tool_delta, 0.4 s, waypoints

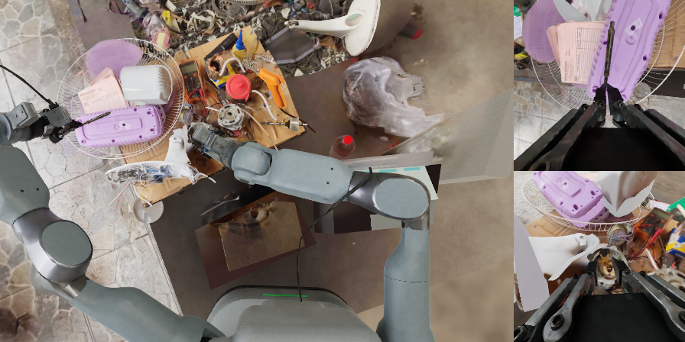R -186 1006 288, -58 69 44, 51 -12 85, 26. L -531 949 305, 26 91 33, 46 18 -87, 5. Camera 1055, 0 99 17, 100 0 0

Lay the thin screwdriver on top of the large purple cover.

R497501508500500500474 L495500506500500500495
